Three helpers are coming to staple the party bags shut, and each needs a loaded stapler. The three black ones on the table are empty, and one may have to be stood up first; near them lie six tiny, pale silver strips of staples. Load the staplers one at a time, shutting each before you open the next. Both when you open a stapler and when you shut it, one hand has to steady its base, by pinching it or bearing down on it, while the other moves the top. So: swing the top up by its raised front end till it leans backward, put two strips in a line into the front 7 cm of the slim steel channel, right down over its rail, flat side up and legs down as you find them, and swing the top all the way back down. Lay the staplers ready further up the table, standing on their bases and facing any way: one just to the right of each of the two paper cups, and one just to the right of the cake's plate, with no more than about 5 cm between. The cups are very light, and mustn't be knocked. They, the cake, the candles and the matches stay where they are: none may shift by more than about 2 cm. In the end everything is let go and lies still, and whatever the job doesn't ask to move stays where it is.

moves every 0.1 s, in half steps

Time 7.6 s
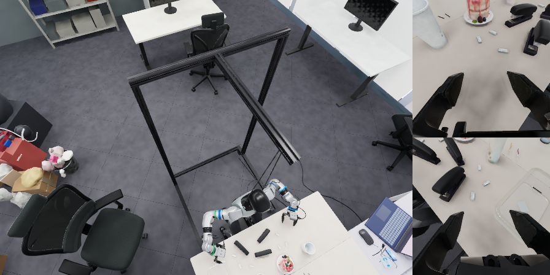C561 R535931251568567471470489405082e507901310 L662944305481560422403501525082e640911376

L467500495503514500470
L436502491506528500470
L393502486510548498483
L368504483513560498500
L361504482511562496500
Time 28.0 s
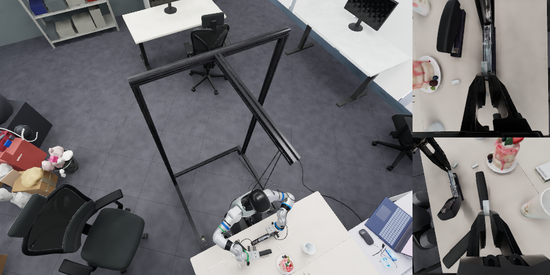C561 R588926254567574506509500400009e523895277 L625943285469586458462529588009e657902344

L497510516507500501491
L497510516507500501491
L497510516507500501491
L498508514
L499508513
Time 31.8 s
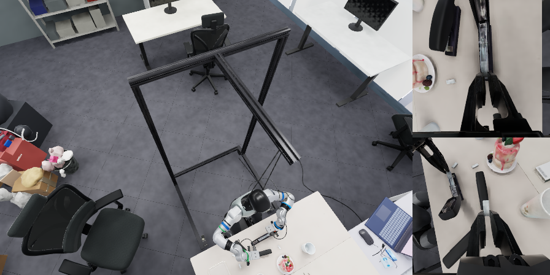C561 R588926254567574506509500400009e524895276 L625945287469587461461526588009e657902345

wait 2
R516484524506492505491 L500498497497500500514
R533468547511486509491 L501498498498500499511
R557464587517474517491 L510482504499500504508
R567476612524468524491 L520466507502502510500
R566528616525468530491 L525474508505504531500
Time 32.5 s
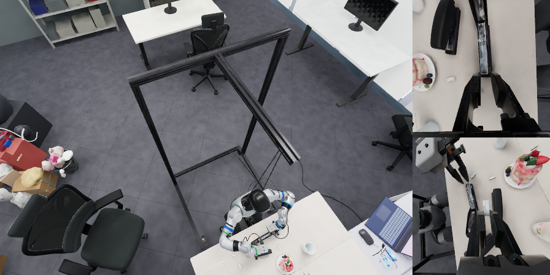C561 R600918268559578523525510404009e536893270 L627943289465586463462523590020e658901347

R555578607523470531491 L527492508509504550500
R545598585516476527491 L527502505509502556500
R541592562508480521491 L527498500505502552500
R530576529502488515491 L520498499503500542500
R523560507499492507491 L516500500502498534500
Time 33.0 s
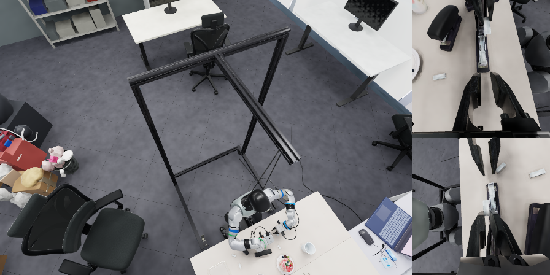C561 R609936284540582542537527411009e552901269 L631945291436571470459501591020e657903351

R512534495497496503491 L511496499500498518500
R508514499 L505492497498498509500
R505504504 L503492497
R505500504 L501492496
R505500504 L501492496
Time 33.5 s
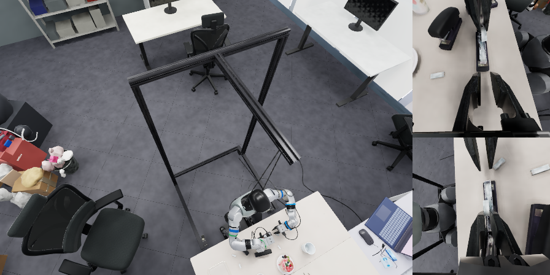C561 R610939284539582541537527411009e553902269 L632945291433568470459499591020e656904351

R503500503 L501492496
L501494496
L503496497
hold
hold
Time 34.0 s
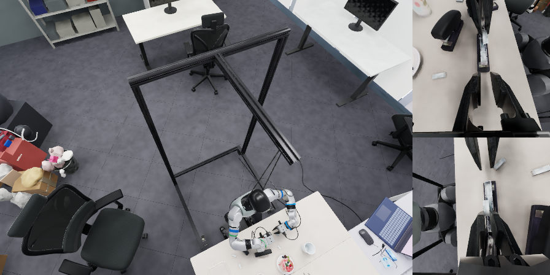C561 R611939284539582541538526411009e553902269 L632945291432567469458499591020e656904351

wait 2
R504506498500496500491
R507514498498494499491
R505514497
R503512497
R500510497
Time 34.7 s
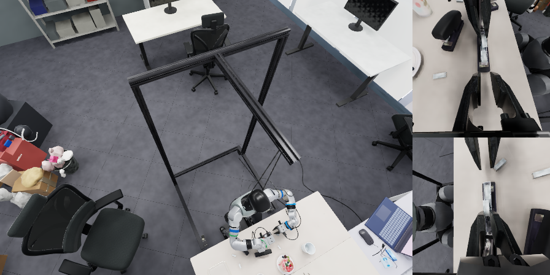C561 R612941284539582542541525412009e554902269 L632945291432567469458499591020e656904351

R500508497
R500508494
R500508494
R499506492
R499506492
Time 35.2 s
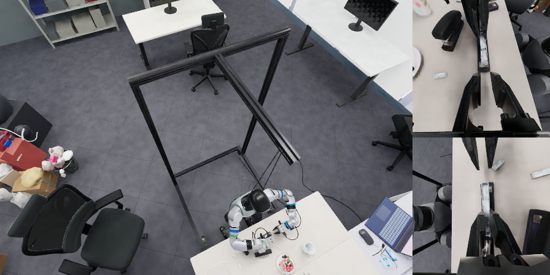C561 R612942283539582542542525413009e554902269 L632945291432567469458499591020e656904351

R501504493
R502502494
R501502496
R501500498
R502500501
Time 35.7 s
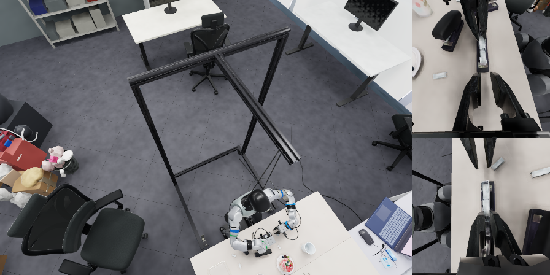C561 R612942282538582542541526413009e554902269 L632945291432567469458499591020e656904351

hold
hold
hold
hold
R500500500503500500514 L495512496500498500528
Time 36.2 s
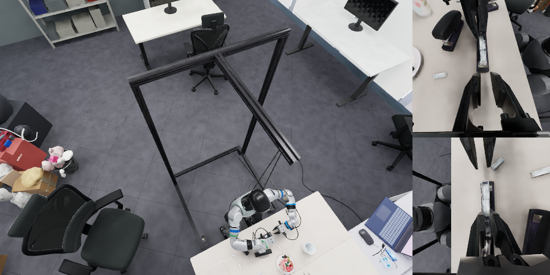C561 R612942283538582542541525412011e554901269 L632945291432567469458499591026e656904351

R500500500503500500511 L492524493500494500528
R491474489501500498507 L484536491502494501516
R482450479 L480542493
R474424442500500494500 L480538493
R470418413501500490500 L480534496
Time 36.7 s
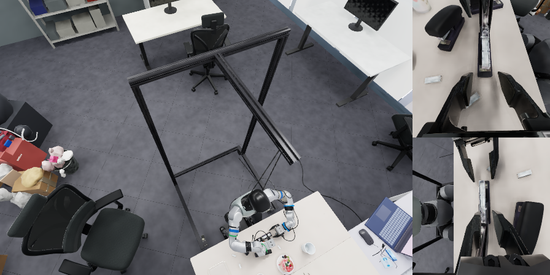C561 R609933275540582541541524412020e550897267 L628950288432566467455498589048e654908349

R456442387501514474500 L483526495
R441470376500524460500 L483522495
R424506386498536442500 L489516498
R422524395493540430500 L493512502
R422518458491522425500 L496508502
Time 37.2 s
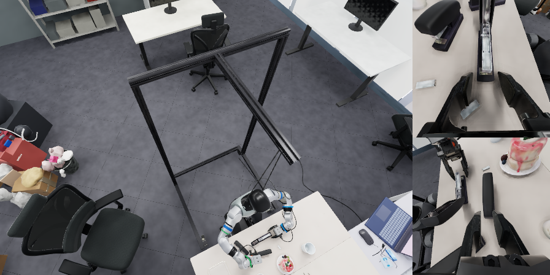C561 R592935253573562530525516405020e531899274 L626953287432566467455498589048e653909348

R424502508487502427500 L496506502
R443480562486480446500 L496506502
R465468589490468462500 L496506502
R497480582494470479500 L497504503
R517500560496482489500
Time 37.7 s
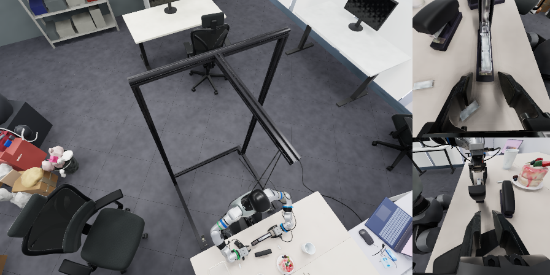C561 R583934266585538537540501408020e519904285 L626953288433566468455498589048e653910348

R516506530498492496500
R502510515
R498506506
R496506505
R496506505
R496504505
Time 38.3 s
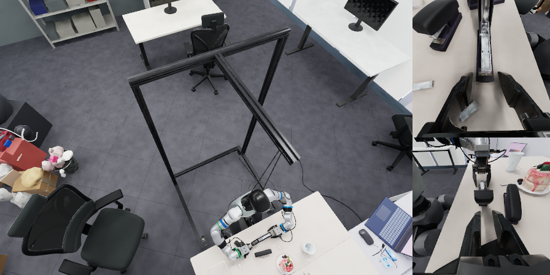C561 R584935269584538539542500409020e519905285 L626953288433566468455498590048e653910348

R496504502
R496504502
hold
hold
hold
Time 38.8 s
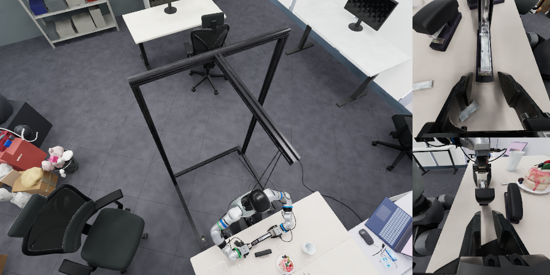C561 R584935269584538539542501409020e519905286 L626953288433566468455498590048e653910348

hold
R500500500500500500489 L500502500500502500470
R500500500500500500489 L498502499500504500470
R509480508499504502495 L500502497500504500483
R517460517497506503500 L500502497500504500488
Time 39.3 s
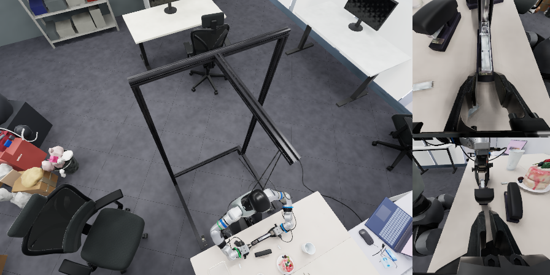C561 R584934270584540538541501409008e519903285 L626953288432566469457498590031e653910347

R534446525499504504500 L498502499500502500488
R546444524497502503500 L498502499500502500488
R553452525499500504500
R555458525499500504500
R558470527498500506500
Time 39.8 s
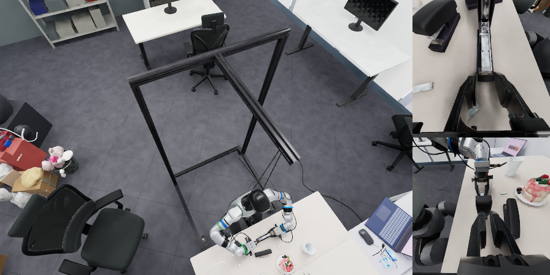C561 R594924274582544535540500408008e519898282 L626953287432566470458498591031e653910347

R557480532499500507500
R559492533499498507500
R559500533499498510500
R557514532498500511500
R553522531497500513500
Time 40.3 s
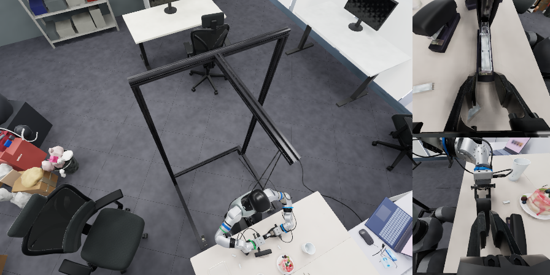C561 R607923281580549535540500408008e528901276 L626953287432566470458498591031e653910347

R550532528497500513500
R548536524494500513500
R529528512495500509500
R524528505495502509500
R524528505495502506500
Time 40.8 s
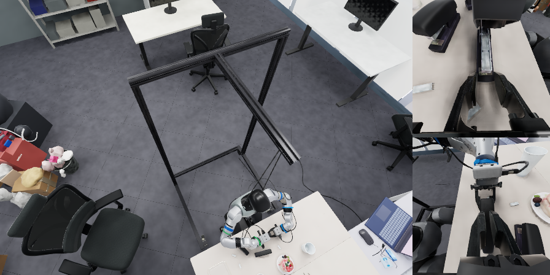C561 R615929285575556535540503408008e537905273 L625953287432566470458498591031e653910347

R527528508493500505500
R517518502493500505500
R513516501495500503500
R513514501
R514514502494498500500
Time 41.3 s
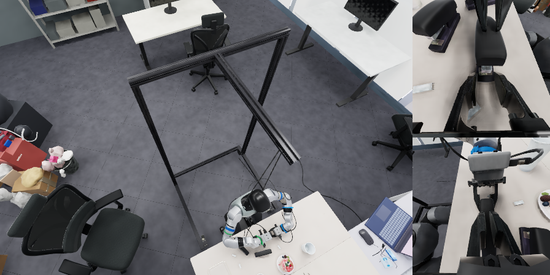C561 R618935287573559533540502408008e541908273 L625953287432566470458498591031e653910347

R513512503
R513510503
R514508502496500499500
R514510502
R511506502
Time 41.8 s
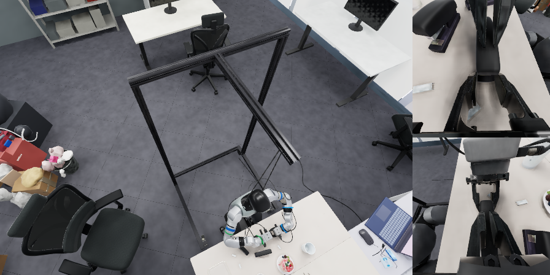C561 R620938287573560533540502408008e543909274 L625953287432566470458498591031e653910347

R507500501
R504500501
hold
hold
hold
hold
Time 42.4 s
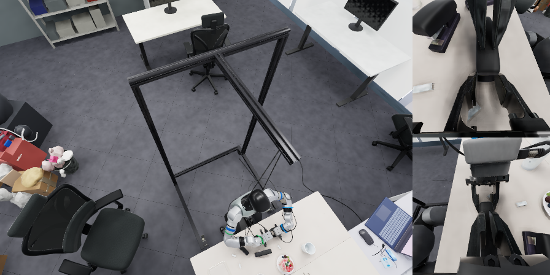C561 R620938287573560532540501408008e543909274 L625954287432566470458498591031e653910347

hold
hold
hold
hold
R487482494499500502540
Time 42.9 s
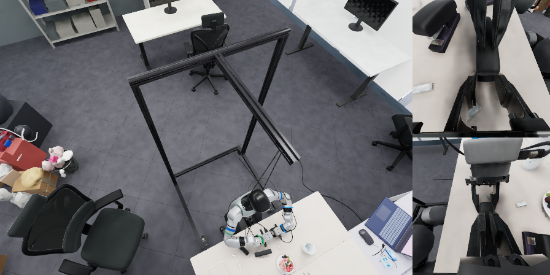C561 R620938287573561531540500408016e543909274 L625954287432566470458498591031e653910347

R474464488499500502540
R457442467505502494528 L500488500494498513490
R454426449509506481509 L500474500488498526490
R445432420507512483500 L513460509481484537490
R443442405503514487500 L527448515476470540490
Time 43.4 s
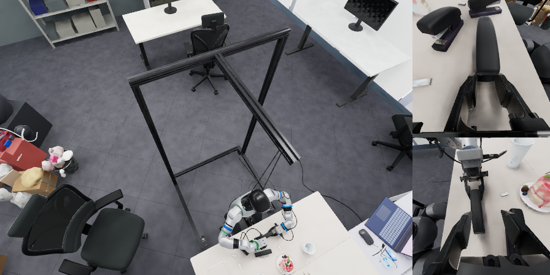C561 R609929275576559527533501406051e533902273 L626953290426556463452495588031e652911351

R444478397493518517500 L545450521475450529490
R445510404486518543500 L559452517477438514490
R452534421484514558500 L568454514479434506490
R453548432488514559500 L566454507479434503490
R474548456492512543500 L571456495479432500490
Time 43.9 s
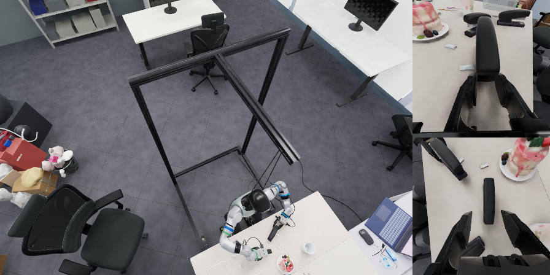C561 R599932257555582513524500403051e535893269 L638951298449547428417495555031e648907370

R494544473495508527500 L572458488480430498490
R501526487498504511500 L575458472482430500490
R501506487 L573462465484430500490
R501494490 L572468457484430500490
R504492493 L571472456487432499490
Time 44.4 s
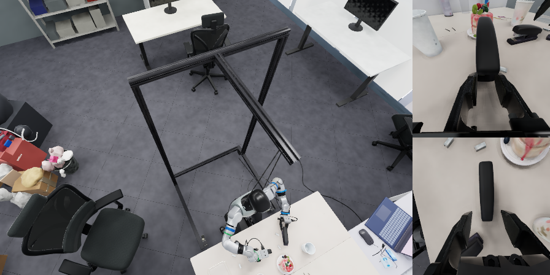C561 R599938256547587512521502402051e539894268 L654948294496542409400499504031e643907375

R505490494 L568476450491438498490
R505490494 L563478446496444499490
R504492495 L544490438509464502490
R504494495 L530502433519484506490
R501496496 L521508431526496510490
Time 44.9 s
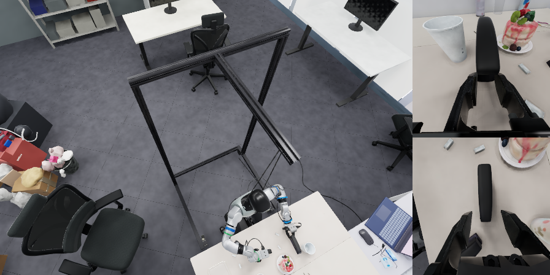C561 R599937255548587511521500402051e539894268 L665946279524546415404501473031e646914363

L521516433529498512490
L517522438532500512490
L518530444536500513490
L513536464528500511490
L509536481515498508490
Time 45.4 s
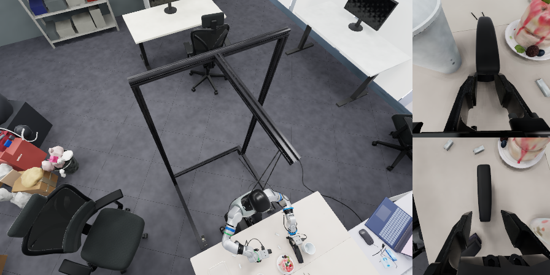C561 R599937255548587511521500402051e539893268 L669952268521567429404500472031e651913343

L504520493
L504504493
hold
hold
L497502503
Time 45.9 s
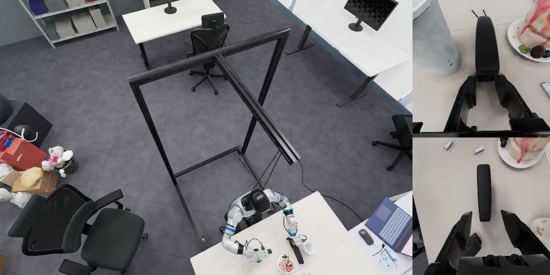C561 R599937255548587511521500402051e539894268 L669953266521567428404500472031e651913342

L497502503
L496502502
L497502503
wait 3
R503508503 L499502502502500501516
R507516504 L500500500502500501516
R512528505 L498480511500500500511
R512538508502498501500 L498462527
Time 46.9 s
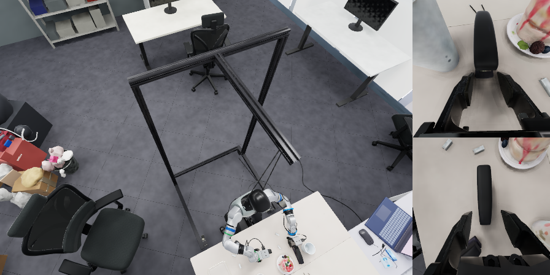C561 R601939255549587511522500402051e540895268 L668954269520570431404500473045e651913343

R510540506 L482454542497506500500
R510538506 L472448542490512499500
R509536505 L456452517487536499500
R509536505 L443458490489558501500
R509532505 L437466474489574501500
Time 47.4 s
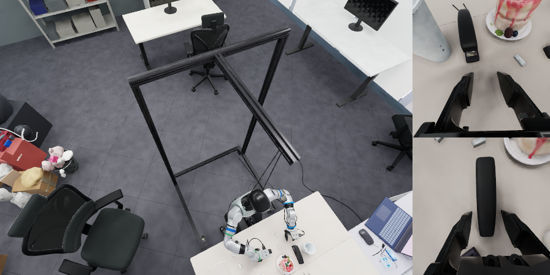C561 R603946256549587511522500402051e543899269 L660949277501570428400498496045e654908352

R509530505 L433480476493578499500
R506526505 L438484480493578496500
R503522505 L436486482494580498500
R500514506 L439486484494580498500
R502510507 L439488484494580498500
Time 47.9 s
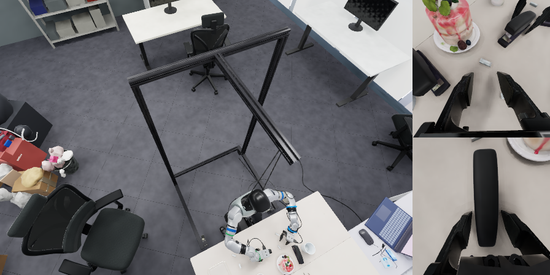C561 R604949256549587511522500402051e544901269 L646946273459568439416496554045e656904345

R501508508 L438492488494580498500
R499508507 L441492488495578496500
R499506507 L450492491495570496500
R500506506 L458492493495562496500
R500504506 L467492495494552498500
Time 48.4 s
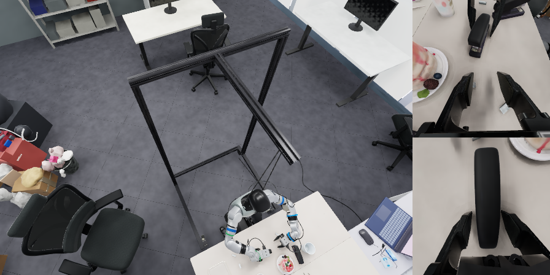C561 R604950256548587511522500402051e544901269 L633946271432567469455496589045e654904331

R499504504 L473490492494544498500
L485490492494528498500
L498490493494514498500
L502488494494506498500
L499486492494504498500
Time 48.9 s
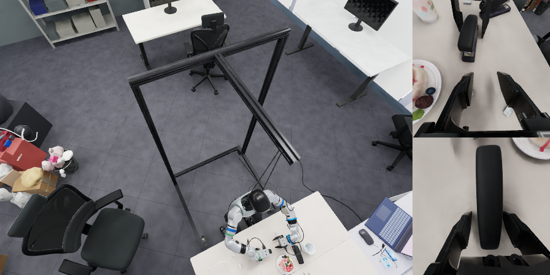C561 R604950257548587512522501402051e544901269 L630947271429567479468496595045e651904325

L498484490493504499500
L499484489493504499500
L499488492494502500500
L500492494
L498494496
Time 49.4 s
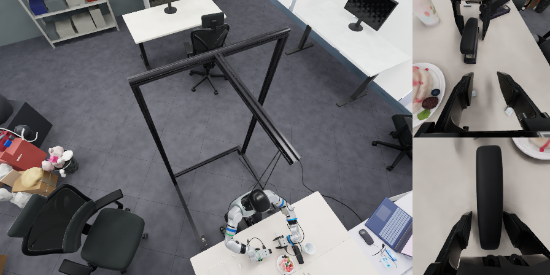C561 R604950257548587512522501403051e544901269 L630945270429567479470498595045e651904325

L497496497
L500496497
L498496499
hold
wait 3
R500500500500500500466 L511504502
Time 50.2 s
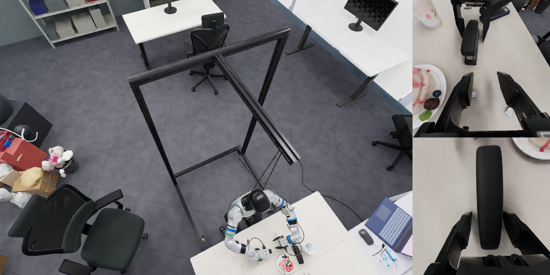C561 R604950257548587512522501403044e544901269 L630945270429567478470498595045e651904325

R500500500500500500466 L520508504
R500500500500500500480 L508512499
R500500500500500500488 L490514496
R503482508500498500488 L487510497
R507464517500494500488 L494510500
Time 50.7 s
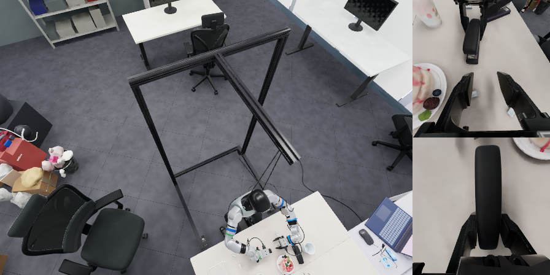C561 R604950257547587511523500403031e544901269 L630946269428566478469499595045e651904324

R515474534500490500490 L497510503
R524490548500486497490 L499510504
R519512536500490497490 L502510504
R510524519 L500510506
R503516503 L500508503e506492500
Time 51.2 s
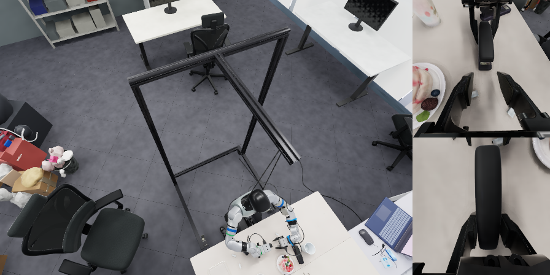C561 R607950265547587516529502404031e545902270 L630947270428566479470498595045e651904324

R504504495 L499504502e504490498
hold
hold
hold
hold
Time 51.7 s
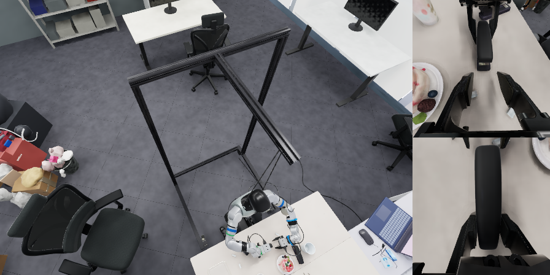C561 R607950265547587516530501405031e546903270 L630947270428566479470498595045e651904324

hold
hold
hold
R500502500499500502517 L493506499
R500502500500500500517 L484514497
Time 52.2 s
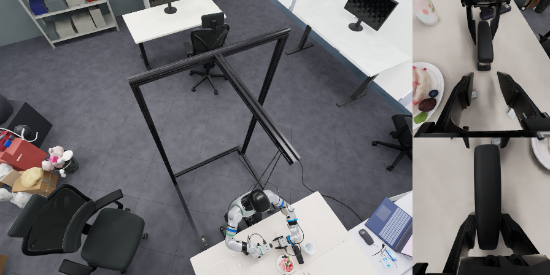C561 R607951264547587515529500404040e546903270 L630947269429567478470498595045e651904323

R510494504502500491511 L473520495
R520486507505500483500 L466528497
R535476512508500473500 L470530498
R546470517512500465500 L476530497
R548468518513498464500 L480526498
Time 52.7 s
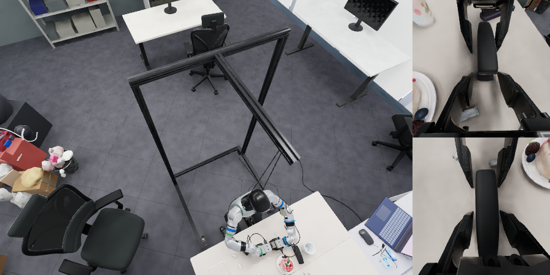C561 R613948266560578518529500404046e545905271 L624951267428566478470499595045e649906322

R543470514512500468500 L486522501
R535474512510500474500 L492516503
R526480512508500478500 L495510503
R515488508506500487500 L497508503
R508492507504500493500 L496508505
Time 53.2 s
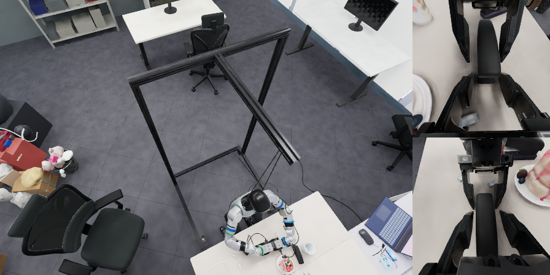C561 R618944267571567521529500404046e545908273 L623953267428566478469498595045e648907322

R503494505 L496508505
R503496505 L496506505
R502496507 L497504503
R502496507 L497504503
R500498506
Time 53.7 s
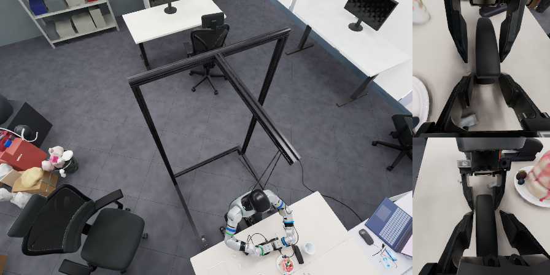C561 R619944267572567521528500404046e545908273 L622954268428567479470498595045e648907322

R502498504
hold
hold
hold
R500500500500500500476 L500500500500502500473
R500500500500500500476 L500500500498502499473
